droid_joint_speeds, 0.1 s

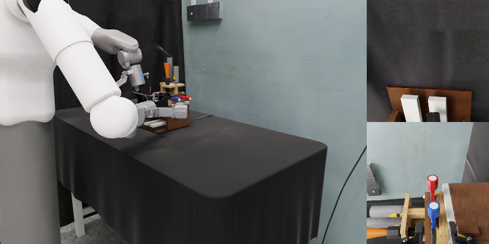R joints 16 35 -61 -100 128 -34 15, 483 -50 131, 93 37 0, 0 0 -100, 32. L joints -92 27 118 -85 23 -23 -43, 450 66 55, 14 -23 -96, 1 97 -23, 0. Camera -209 -975 360, 61 75 -26, 77 -63 -1

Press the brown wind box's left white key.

[0.00, 0.00, 0.00, 0.00, 0.00, 0.00, 0.00, 0.55, 0.06, -0.03, 0.01, 0.07, 0.07, 0.01, 0.07, 1.00]
